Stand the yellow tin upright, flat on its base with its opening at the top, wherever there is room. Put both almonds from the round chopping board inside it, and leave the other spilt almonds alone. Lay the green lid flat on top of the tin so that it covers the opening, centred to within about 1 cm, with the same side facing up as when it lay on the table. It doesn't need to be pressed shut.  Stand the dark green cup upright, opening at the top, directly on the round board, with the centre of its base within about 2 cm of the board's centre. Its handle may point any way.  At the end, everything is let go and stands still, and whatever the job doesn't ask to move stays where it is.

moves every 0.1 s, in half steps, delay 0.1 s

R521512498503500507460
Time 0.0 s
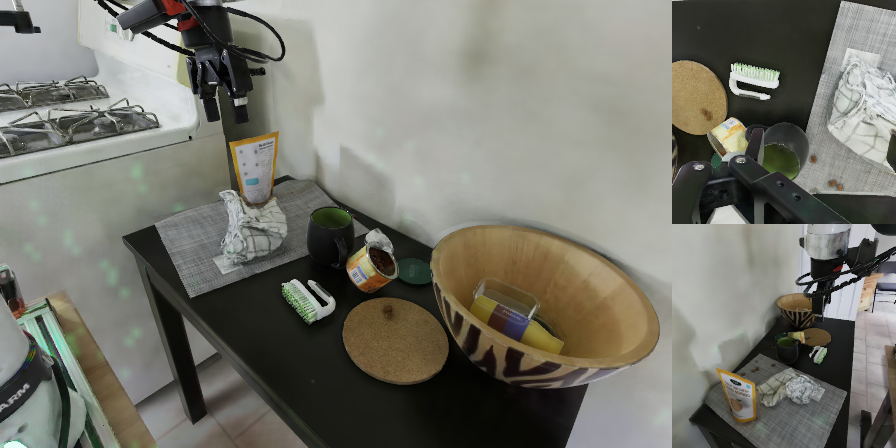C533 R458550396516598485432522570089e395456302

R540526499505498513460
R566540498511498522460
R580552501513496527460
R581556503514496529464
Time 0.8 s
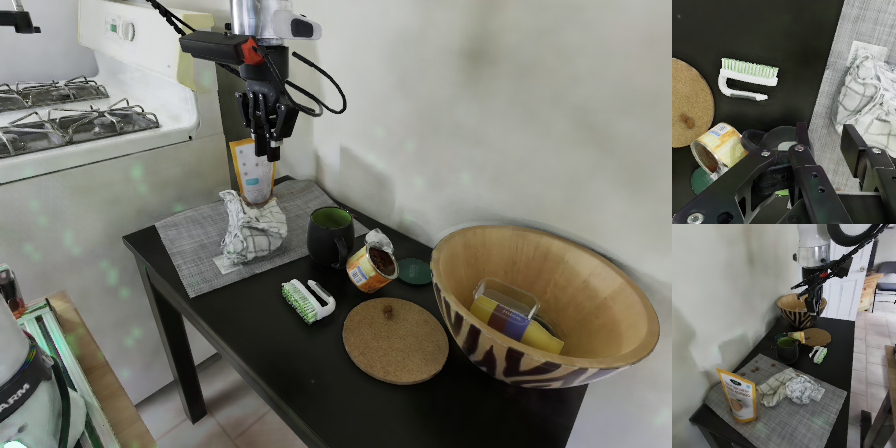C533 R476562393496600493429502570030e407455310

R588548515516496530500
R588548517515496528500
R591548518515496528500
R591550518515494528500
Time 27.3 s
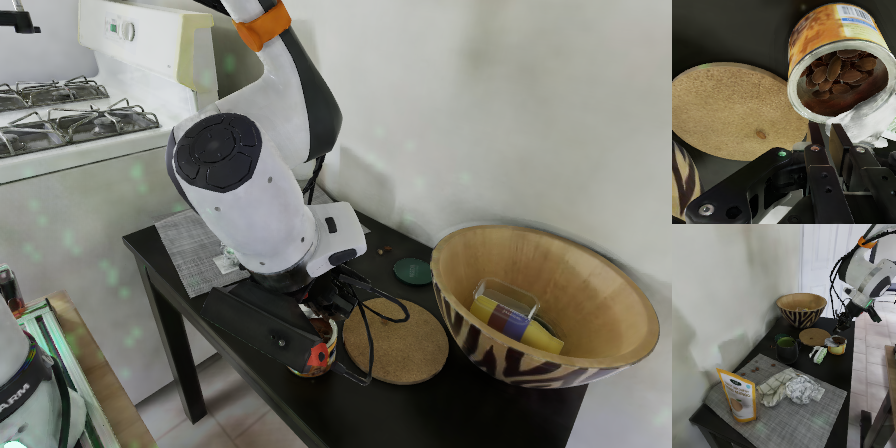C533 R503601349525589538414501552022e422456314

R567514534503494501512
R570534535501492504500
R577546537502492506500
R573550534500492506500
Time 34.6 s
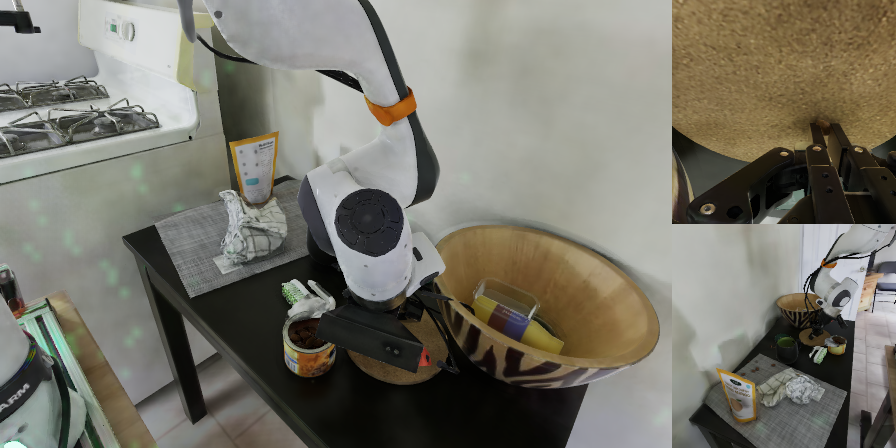C533 R528623366520587545408500539011e455473329

R500502494498500501490
R500502494
R500502494
R500502494
R500502494
R500502494
R490486487499504503490
R484470481498506505490
R460448475496520512490
R434428474497530519490
R412414483495538521490
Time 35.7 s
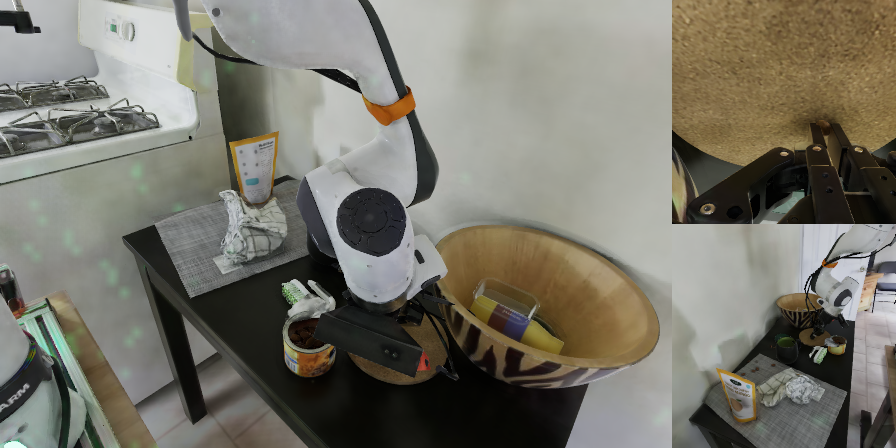C533 R526622362518589543411496545011e452471328

R398408493495540521490
R410418501497532514490
R408422495497532514490
R408426484496534517490
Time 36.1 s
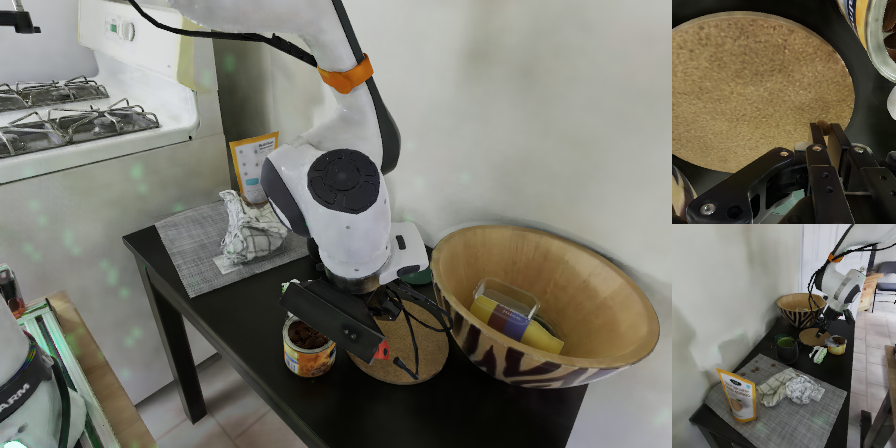C533 R515614361516591538420489560011e442464324

R422436481497530514490
R424434470497532514490
R426434460497534514490
R435440461496530512490
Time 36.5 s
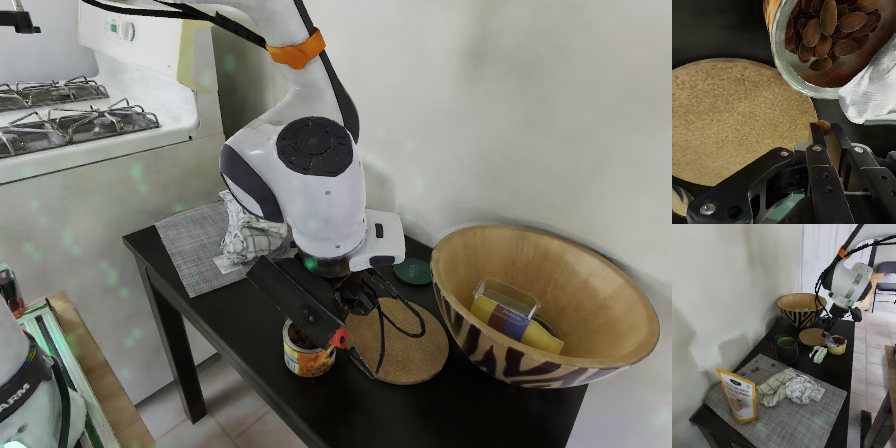C533 R506608357512593534431483571011e432459320

R442462461497530510490
R449480462499528509490
R455496466499526509490
R464502469497522510490
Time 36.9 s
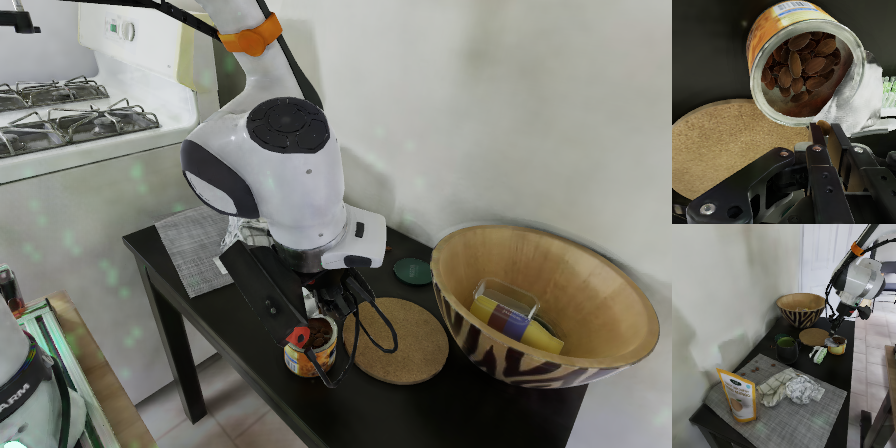C533 R499607352510594531442480579011e425457316

R477506479498516505490
R487504488499512503490
R491506495500508500490
R495508498499508498490
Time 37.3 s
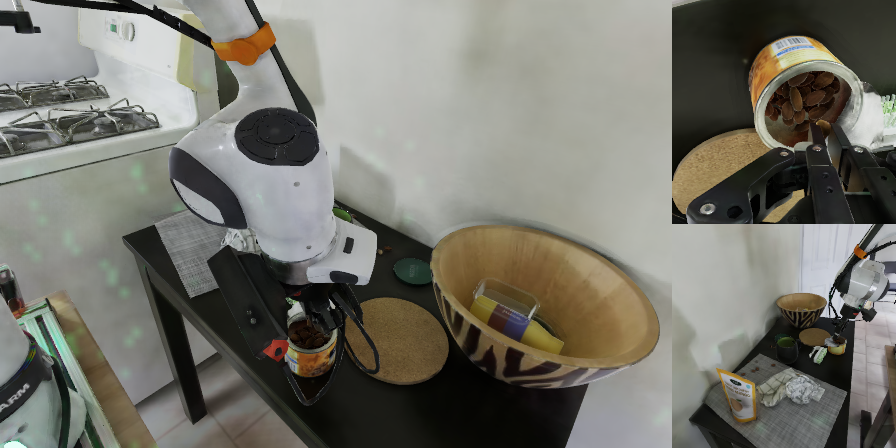C533 R496609349508595530446479582011e425457316

R497512499499506498490
R500514500
R501510504
R505504507
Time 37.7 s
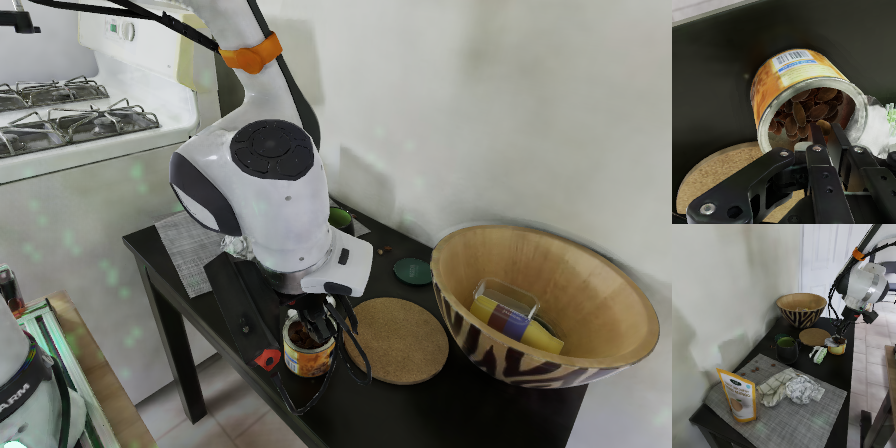C533 R495611348508595530449478583011e427457317

R508498510
R508494510
R508492510
R506492510
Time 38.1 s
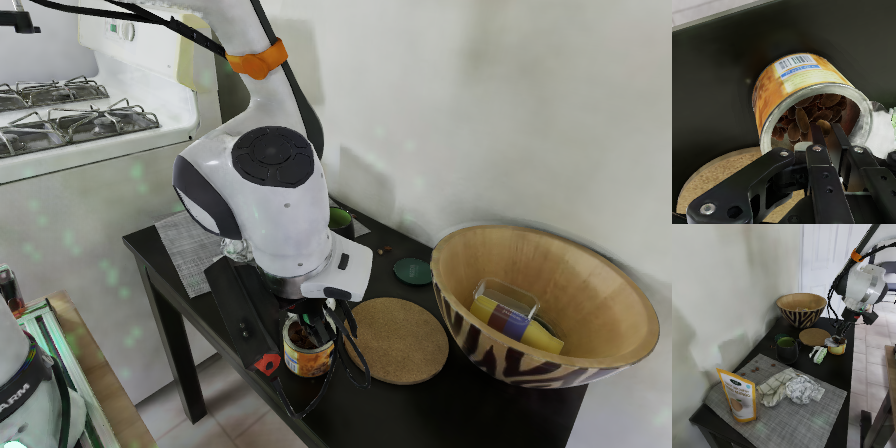C533 R495612348508595530449478583011e428458317

R506492509
R503494507
R501496504
hold
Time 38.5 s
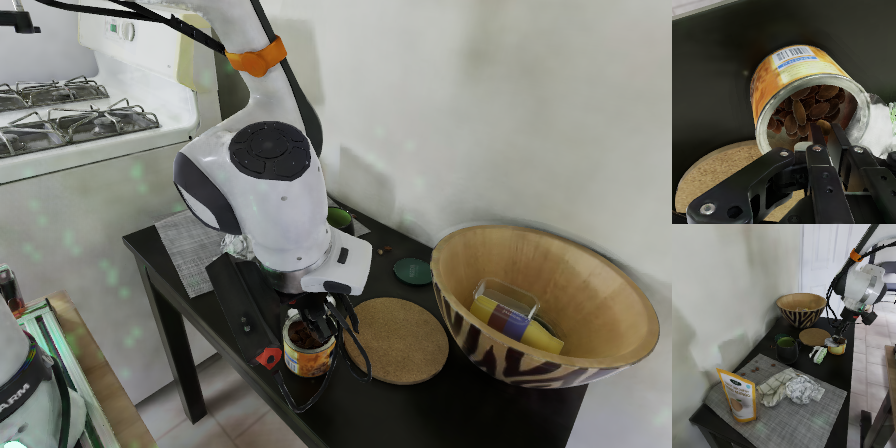C533 R496612349510595529449479583011e428458318

hold
hold
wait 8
R499498498500500500514
R497498499500500500513
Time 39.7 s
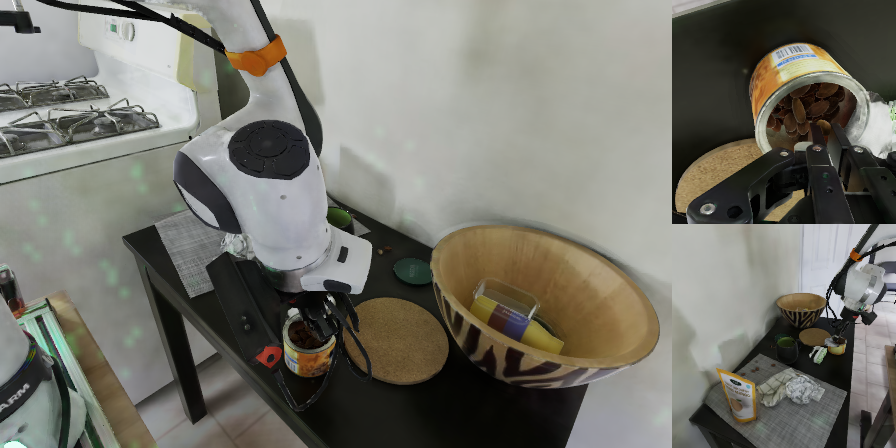C533 R496611349510595529449479583011e428458318

R497498499500500500513
hold
R506478509499504503500
R516458519497508503500
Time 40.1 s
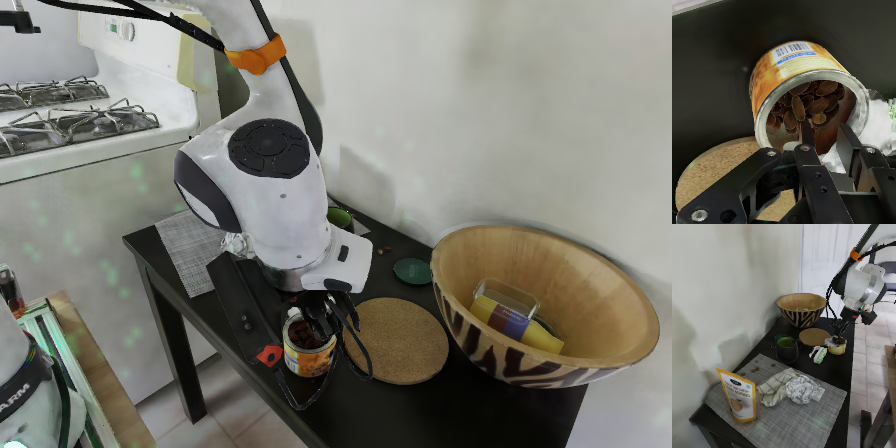C533 R496611349510595530449480583024e427458317

R531454541493516505500
R542460559492522507500
R549472571491526510500
R539488556493520509500
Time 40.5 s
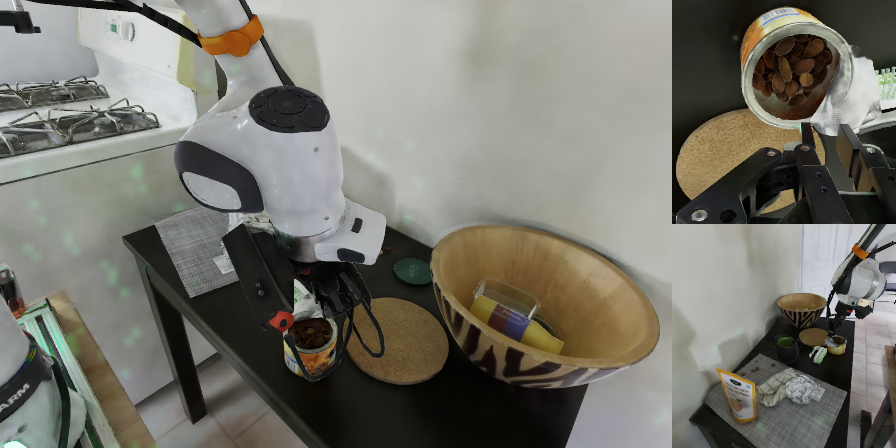C533 R501605355511596526454482587024e424457316

R545504555493522509540
R550520558492524512540
R559528567489526515540
R549530558491520514540
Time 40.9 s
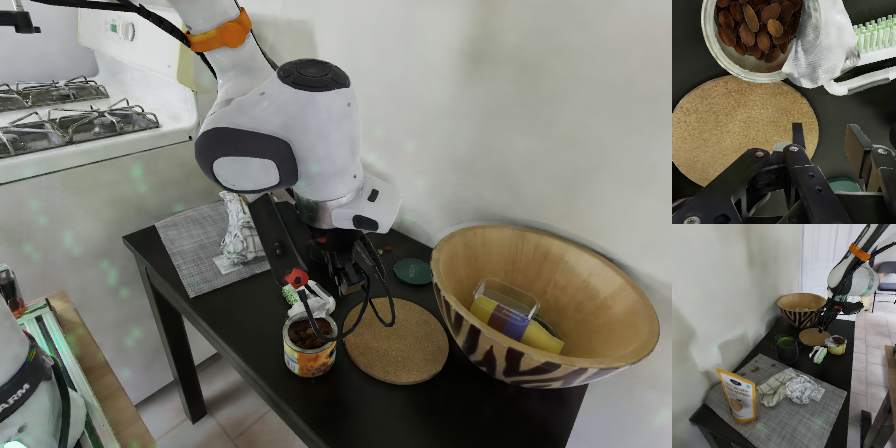C533 R508601363513597522463484591041e426458318

R551536564491520514540
R555540564489522515535
R562540570486526514526
R553538554488522513517
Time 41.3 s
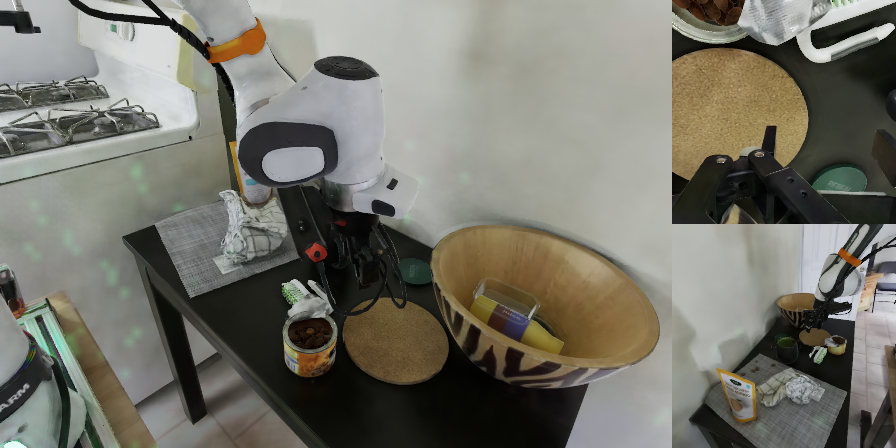C533 R516603374511598518473486595081e435461324

R555542554485522512508
R558544555485522512500
R566544560484526513500
R556540549485520512500
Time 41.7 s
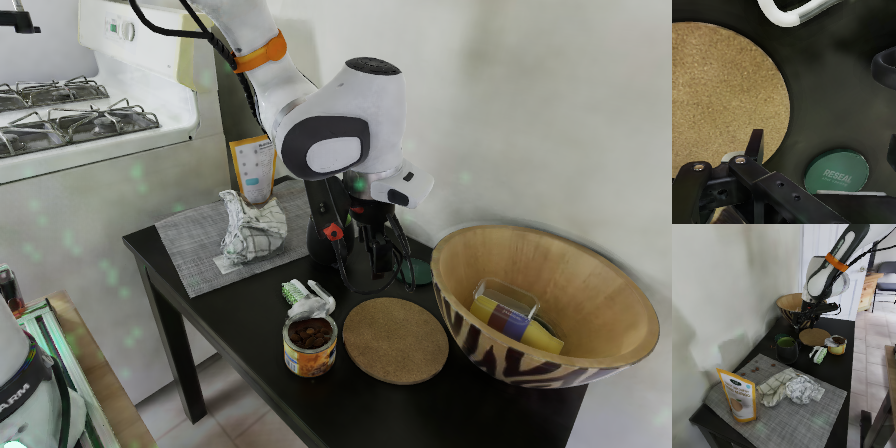C533 R522605382509599514482487598089e441465329

R558544550483522511500
R560546549483522511500
R562546549482522509500
R558544544482520509500
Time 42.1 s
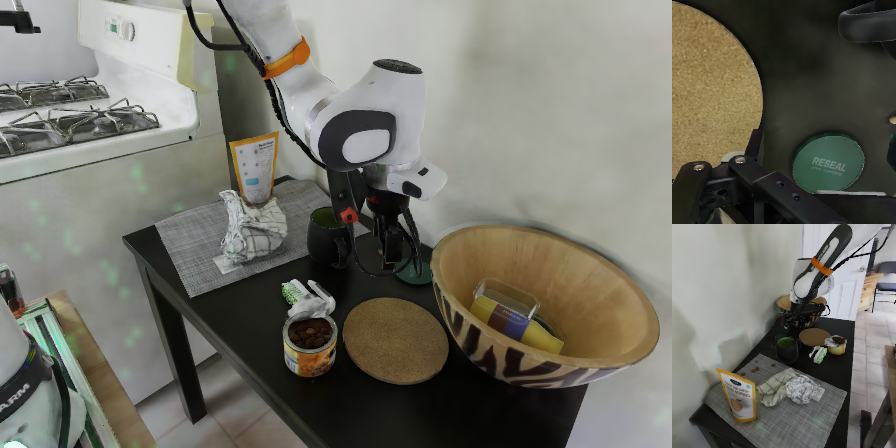C533 R529608392505599510493490599089e447471337

R552544535482518509500
R545540527483516507500
R540536519483514507500
R533534513484512504500
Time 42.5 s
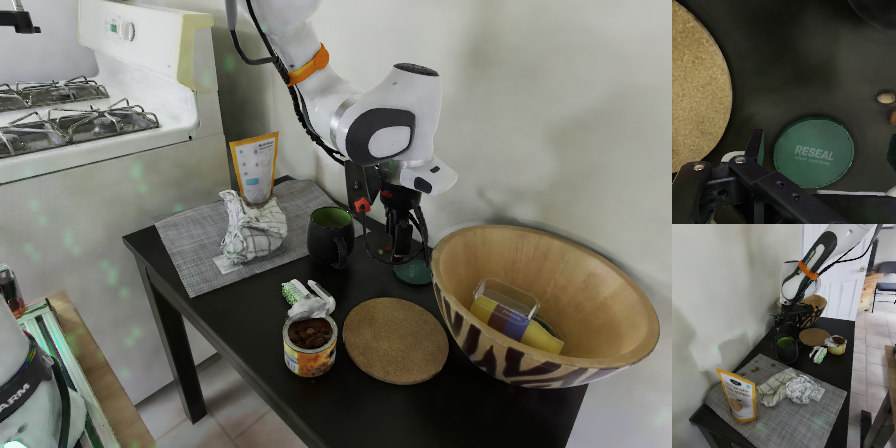C533 R535611399503600507500493600089e452477342

R528530506484512504500
R525528503486510503500
R522526500486510503500
R522526500486508503500
